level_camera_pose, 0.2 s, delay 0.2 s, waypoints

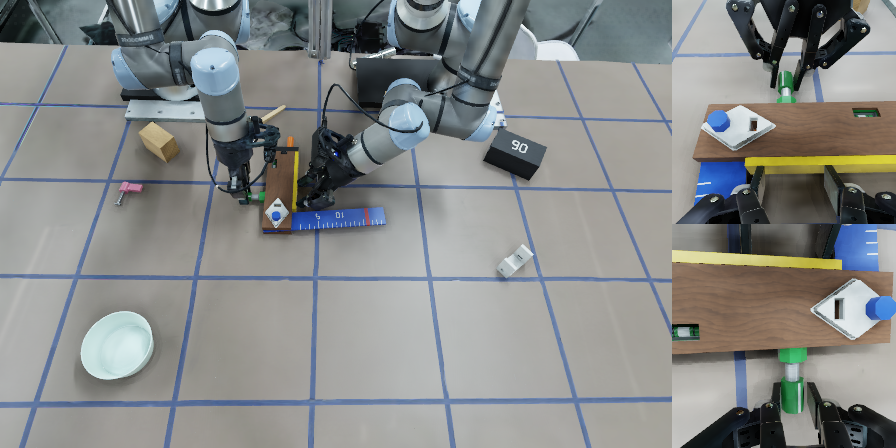R -170 780 529, 4 98 -18, 1 -19 -98, 27. L -41 777 536, -67 74 -1, -1 0 100, 56. Camera 803, 4 86 51, 100 -5 0
R458695382504598482501481402027 L490694384433574499499500600056

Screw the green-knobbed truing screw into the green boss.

R457695383500592462501462408000
